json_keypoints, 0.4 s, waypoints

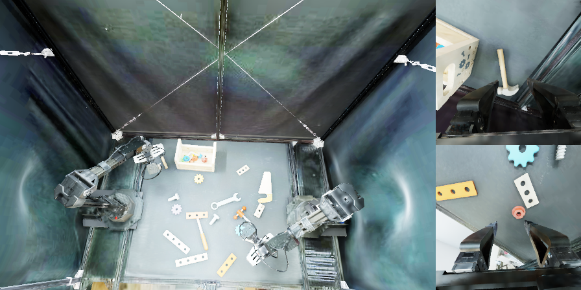R -177 -203 66, -6 9 -99, 68 -73 -10, 51. L 253 323 99, 8 -5 -100, -44 90 -8, 52. Camera -213 -5 1246, 44 0 -90, 3 -100 2
{"right": {"points": [-170.5, -213.6, 185.4, -201.3, -177.3, 69.6, -153.4, -229.0, 62.4]}, "left": {"points": [243.0, 329.0, 218.4, 236.7, 355.4, 96.1, 268.4, 290.7, 101.8]}}

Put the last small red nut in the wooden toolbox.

{"right": {"points": [-172.7, -213.8, 120.4, -191.6, -195.1, -1.9, -141.8, -246.1, 3.5]}, "left": {"points": [242.7, 329.1, 218.4, 236.4, 355.3, 96.0, 268.1, 290.6, 101.9]}}
